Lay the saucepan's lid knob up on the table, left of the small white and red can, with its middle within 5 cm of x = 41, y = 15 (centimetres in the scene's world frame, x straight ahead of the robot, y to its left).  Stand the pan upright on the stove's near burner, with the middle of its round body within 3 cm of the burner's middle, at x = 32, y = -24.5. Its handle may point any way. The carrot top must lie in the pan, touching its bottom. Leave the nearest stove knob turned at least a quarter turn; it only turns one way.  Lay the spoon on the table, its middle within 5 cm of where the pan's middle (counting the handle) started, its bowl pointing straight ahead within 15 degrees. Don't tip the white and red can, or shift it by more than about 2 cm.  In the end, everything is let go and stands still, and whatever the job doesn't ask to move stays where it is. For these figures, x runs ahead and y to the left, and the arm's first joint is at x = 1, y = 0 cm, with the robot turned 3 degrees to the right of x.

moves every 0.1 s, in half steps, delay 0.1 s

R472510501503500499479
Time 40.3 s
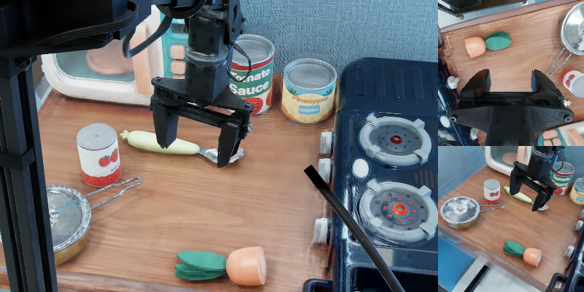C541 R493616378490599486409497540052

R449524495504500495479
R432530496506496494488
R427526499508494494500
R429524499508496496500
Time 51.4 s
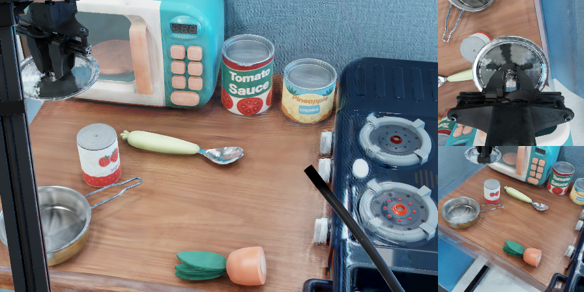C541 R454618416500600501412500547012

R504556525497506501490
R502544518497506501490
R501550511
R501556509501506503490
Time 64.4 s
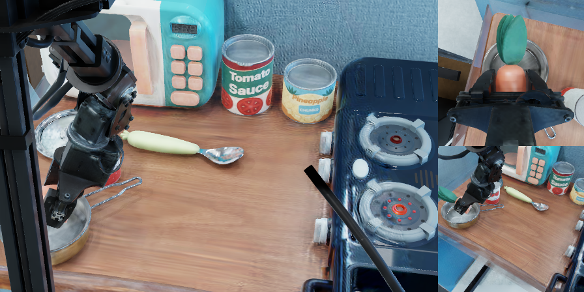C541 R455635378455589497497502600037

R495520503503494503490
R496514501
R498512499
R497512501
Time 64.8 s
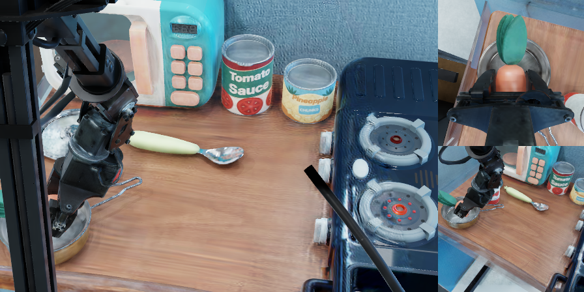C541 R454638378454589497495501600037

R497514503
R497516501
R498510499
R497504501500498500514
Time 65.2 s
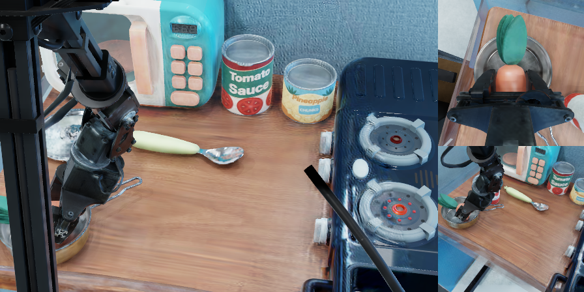C541 R454641378454589497495501600037

R499500502502498501508
R497498501503498499506
hold
hold
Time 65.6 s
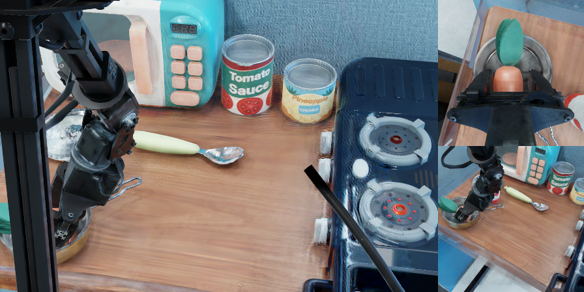C541 R454641379454589497496501600045

hold
hold
hold
hold
hold
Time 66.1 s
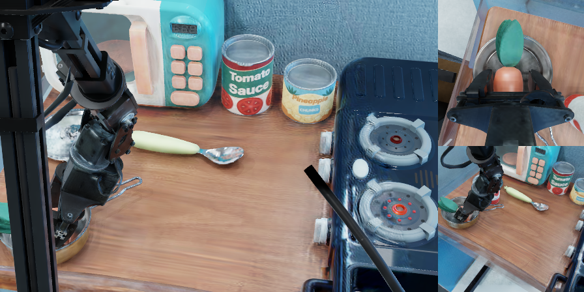C541 R454641379454589497495501600045

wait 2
R501474498
R502446501
R503428503508492496500
R504426506516486491500
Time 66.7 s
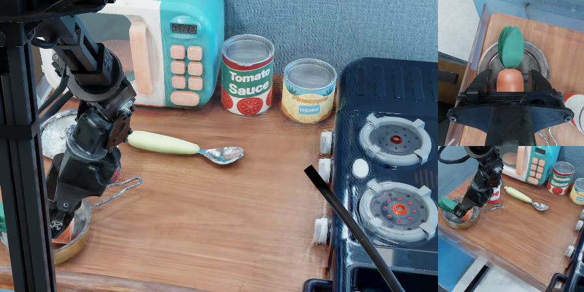C541 R454634378455589497494500600045

R509436510524482485491
R515446511525480483491
R525462515525480483495
R532474519525478483500
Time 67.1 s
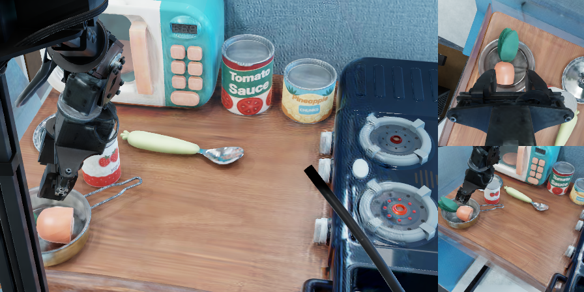C541 R457624380464593506481487597036

R539490524525478481500
R544500527527480482500
R531502515515490488500
R525512508511492491500
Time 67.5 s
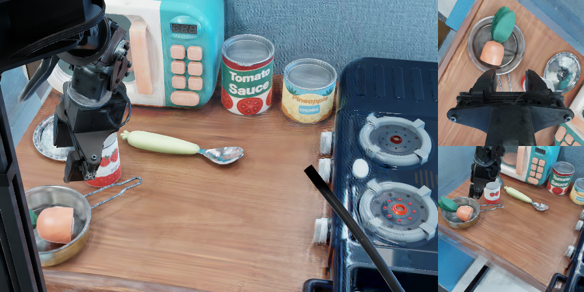C541 R462624384472595516465475590036

R520520509515488488500
R519522506514490490500
R511524499509492492500
R509524497504496495500
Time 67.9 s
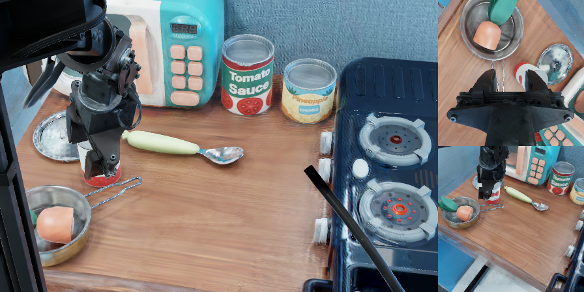C541 R465626387479594526455467583036

R508522496501498496500
R505520497501498498500
R503520497503498499500
R503520497503498497500
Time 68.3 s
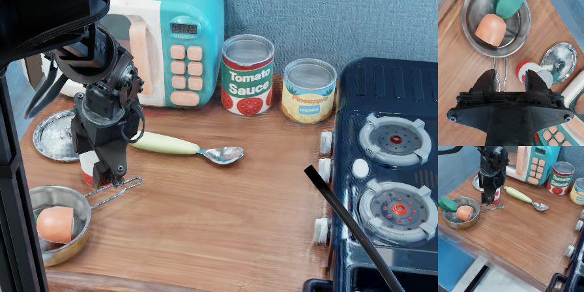C541 R466629387481594529451465580036

R501514496
R501510496
R501506496
R501504496
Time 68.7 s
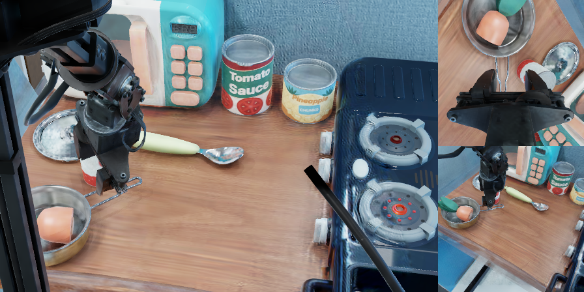C541 R467631387482594529450465580036

R501504496
R501504498
R501504496
R501504496
hold
hold
hold
R501504498
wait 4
R500520500
R501540498
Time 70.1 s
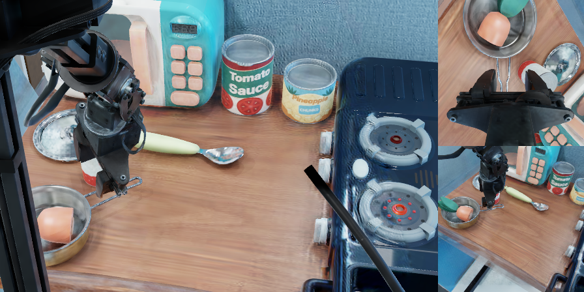C541 R466632388481594530450465579036

R500550494
R500548494
R501538496
R499532496
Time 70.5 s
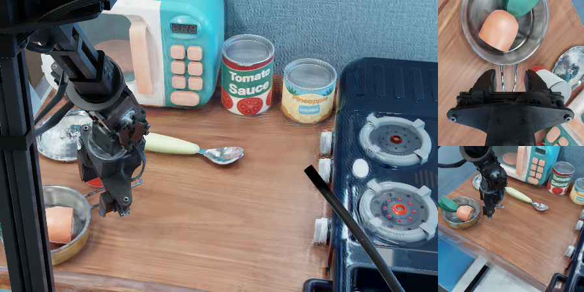C541 R466641387481594530451465580036

R499518496498500499463
R499508496497500501463
R501502498500500500478
R501502498500500500480
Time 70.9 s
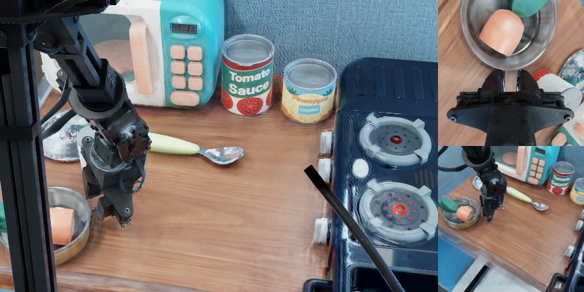C541 R466643387481594529451465580020

R500500500500500500480
R501500498500500500480
R499474502
R501450504
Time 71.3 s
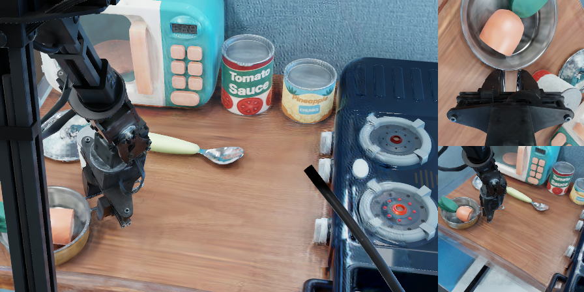C541 R467643387481594529452466581020

R500436506
R500430513
R500454513
R501478509
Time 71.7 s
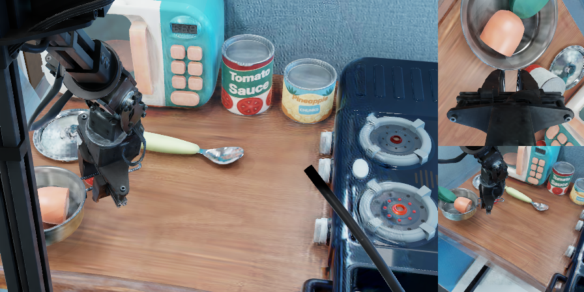C541 R466633387481594528452466581020

R501490503
R501490503
R499492502
R499492502
R501492503
R501492503
R501492503
R501492503
R501492503
R499492502
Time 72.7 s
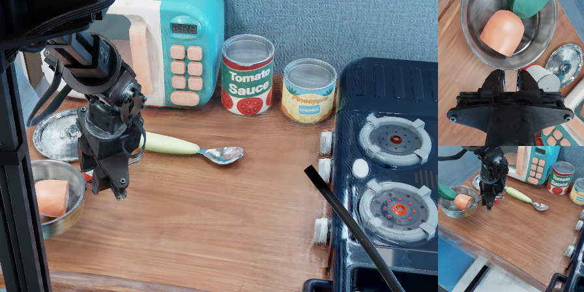C541 R466633388481594528451466580020

hold
hold
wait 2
R515476501500490500490
R529452501500480500490
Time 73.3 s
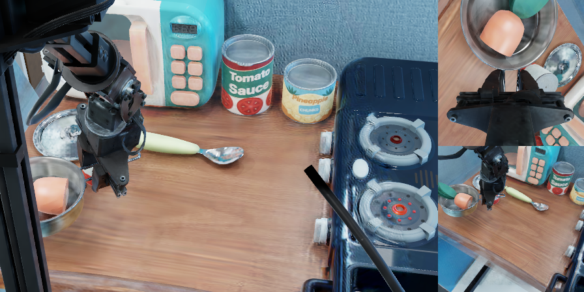C541 R466631387479594526450467580020

R555452506503480499490
R572466505503484499490
R577476503500486500490
R581486504500490500490
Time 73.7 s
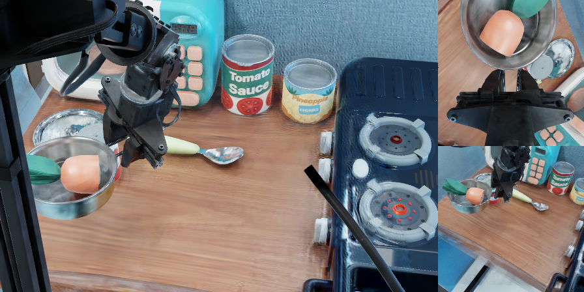C541 R477622388475594524438465570020

R583494505502492501490
R582500500499494502490
R580504500497494501490
R580506502497492501490
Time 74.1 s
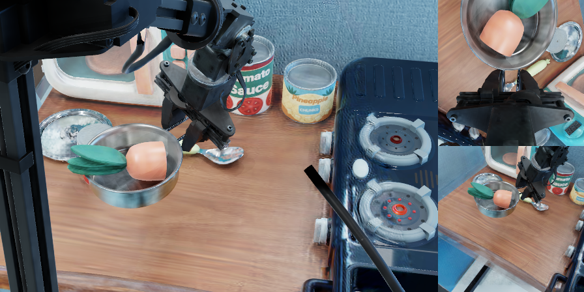C541 R493619390474593524432464564020

R578508501497492501490
R578510499497492501490
R581510498499490502490
R581512498499488502490
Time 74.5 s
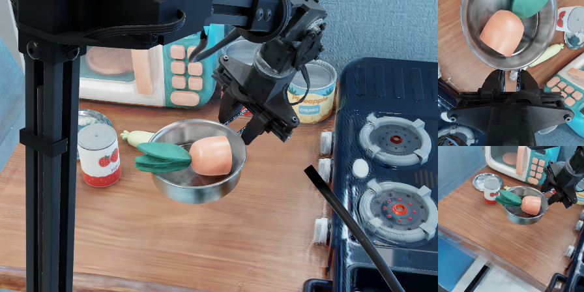C541 R507619391472593523427464559020

R581512498497490501490
R578512499497492501490
R578512499497492501490
R579514497497490501490
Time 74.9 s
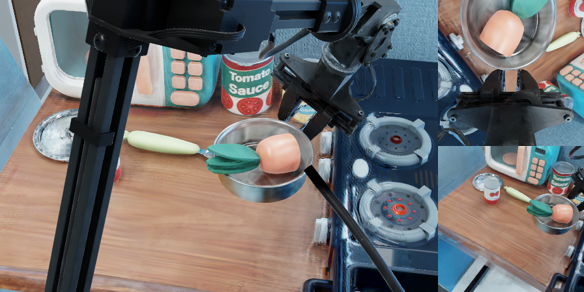C541 R522618391471593521423464553020

R579518497497490501490
R578518499499492502490
R577522498499490502490
R573526497497486501490
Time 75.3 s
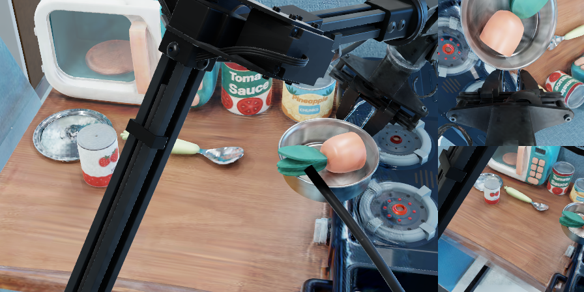C541 R537619392470593519419464547020

R565526496497488501490
R548526495499492502490
R534530494499490502490
R525532496497486501490
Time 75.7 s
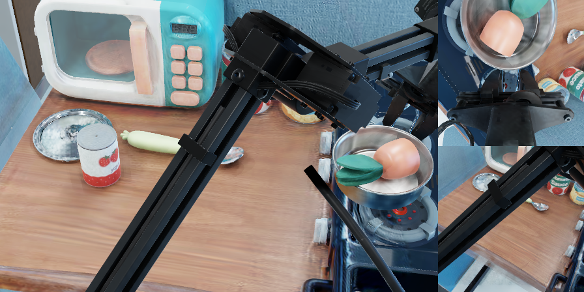C541 R547622392469593517416465541020

R520532496497488501490
R516530497499490504490
R512524496499492502490
R508522496
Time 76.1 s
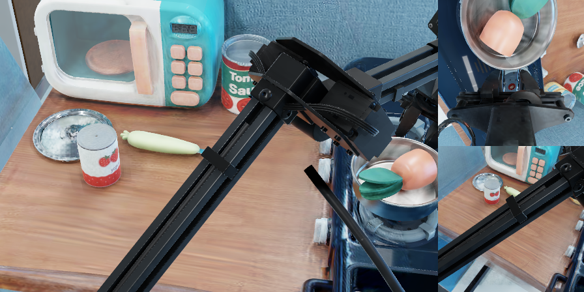C541 R550626392467593514413464535020

R504522495
R503524497
R503524499
R503520499
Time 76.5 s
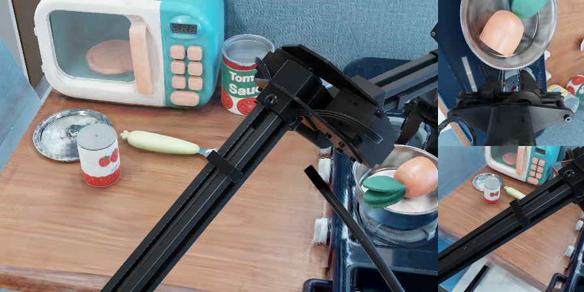C541 R550628392467593513413464534020

R501516498499498502522
R501514498500498500522
R501512498500498500518
R503512497
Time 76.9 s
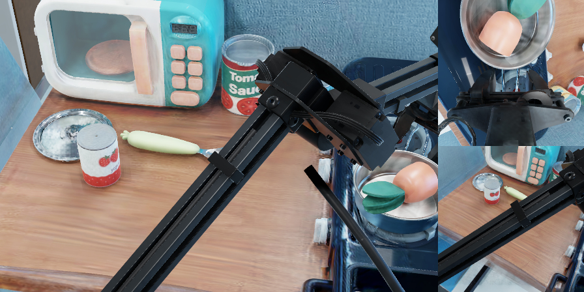C541 R550628392466593513413464535040

R503510499
R501510498
R501512496
R503510497
R503510499
R503510499
R503510499
R501512498
R501512498
R503510499
R503510499
R503510497
R501512498
R503510499
R503512499
R503510499
R501512496
R501512498
R503510499
R503512499
R503510499
R501510498
R501512498
R503510499
R503512499
R503510499
R503510499
R501512498
R501478498
R501446498
R495414496498496489500
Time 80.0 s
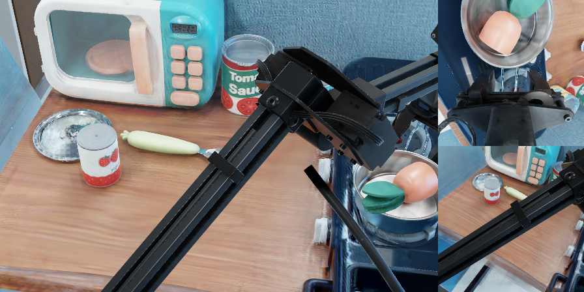C541 R550625392466593512413464533041

R487396494493494477500
R453396488494490468511
R421416484493488466511
R408452490494486468506
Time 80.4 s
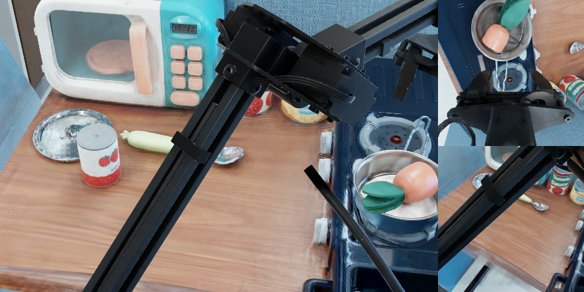C541 R545607387484599505407483533050

R413480494496486473500
R422500488495490477500
R432528488492490478500
R441544493496488475500
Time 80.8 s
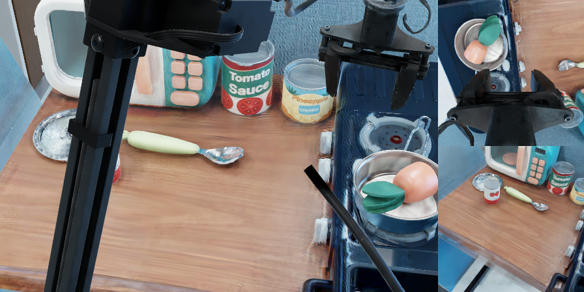C541 R530605385502600500404502528051

R445556494493488477500
R455564495492488480500
R468570500495490484500
R473578497494492485500
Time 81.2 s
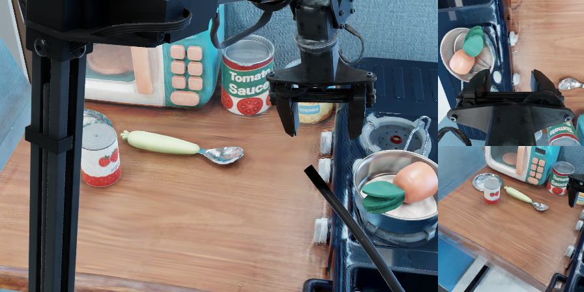C541 R523617383519598497405519523051

R480556497495492490500
R484558497494492492500
R491566501496494492500
R489570496494494494500
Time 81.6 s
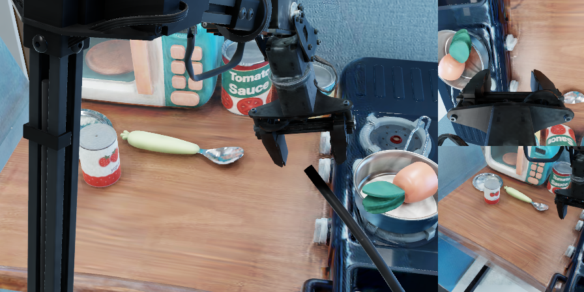C541 R522626383528596496406528521051

R491560497493494496500
R491548497494494498500
R492542497
R492536499498496499500
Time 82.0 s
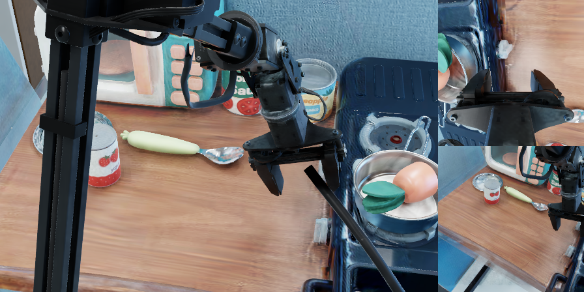C541 R521634383531595495407532519051

R494532498
R494528498
R492528497496498501500
R494528498
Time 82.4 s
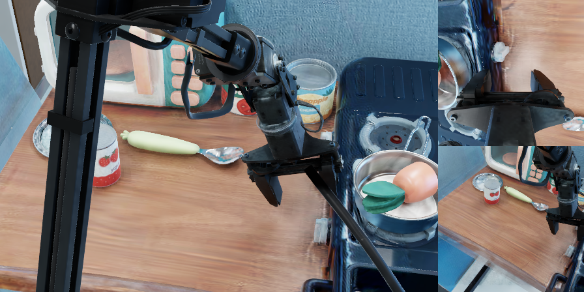C541 R522637383533594494408533519051

R492530497
R494524498
R494516498
R494514498
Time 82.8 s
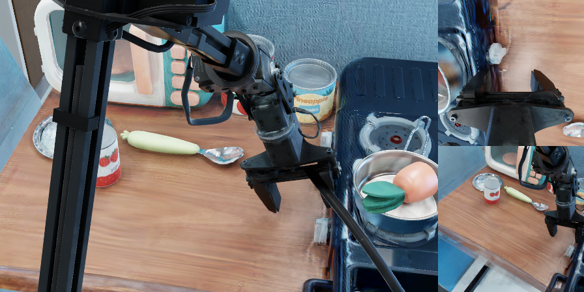C541 R521639383533594494407533518051

R495514496
R495514496
R495514496
R495514496
R495512496
R497510497
R499508497
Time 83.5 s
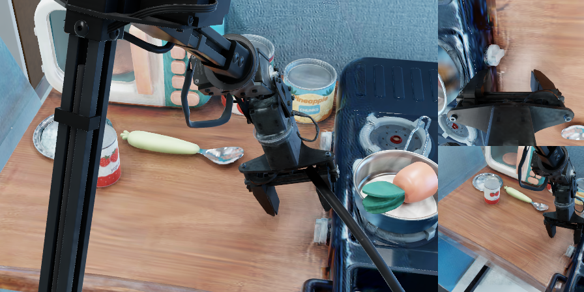C541 R521640383533594494407533517051

R498506499
R498506499
R498506499
R498506499
R499506497
R498506499
R498506499
R498504499
R499506497
R498506499
R498506499
R499506497
R498506499
R498506499
R499506497
R498506499
R502508488
R505510479
R501508471
R499504470
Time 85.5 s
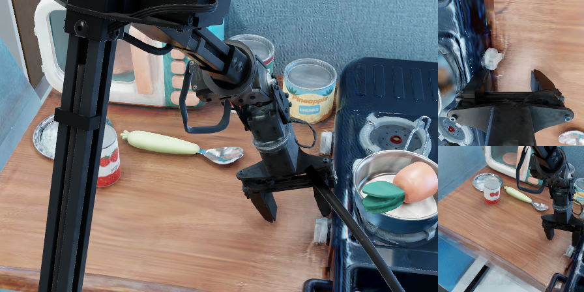C541 R520642382533594496407533515051

R498504461
R497504459
R496508454497504501500
R498508457
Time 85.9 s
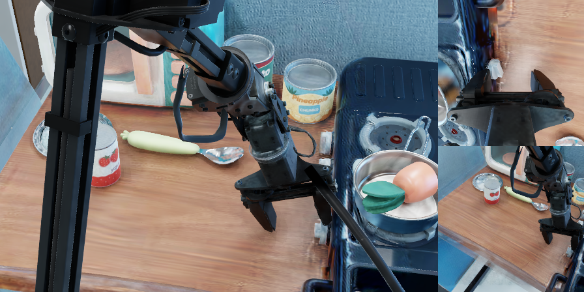C541 R520641377534594497407534514051

R497510459
R497514459497506503500
R490496467497504503500
R482480471495504503500
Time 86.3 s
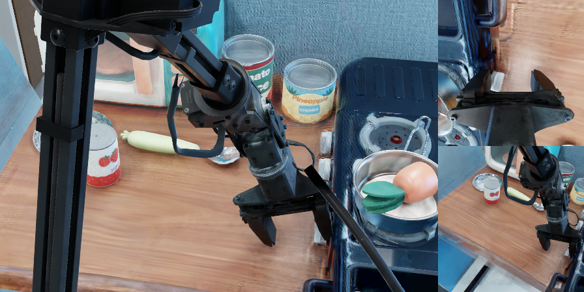C541 R519642371534594495407534514051

R479460482
R479444495
R485464495
R492486499
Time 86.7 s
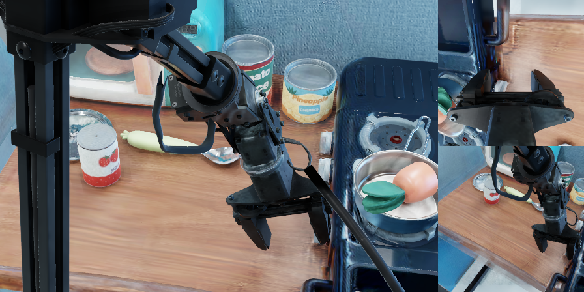C541 R517634368535594494408535516051

R494498498
R494498498
R494500498
R494500498
R494500498
R494500498
R495500496
R494500498
R496498499
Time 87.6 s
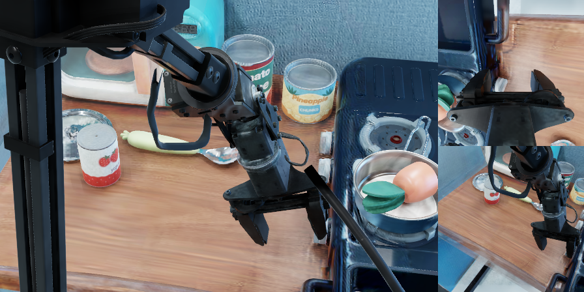C541 R517634368534594494408535516051

hold
R496500499
hold
R496500499
R496498499
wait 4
R497498501503516503493
R494496504507532504493
R492496512508538503495
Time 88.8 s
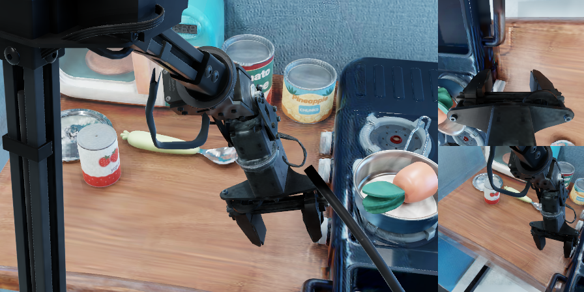C541 R515634367531595491409532525045

R491496520508538503500
R484496528509536505500
R483498532509538505500
R475504538507538504500
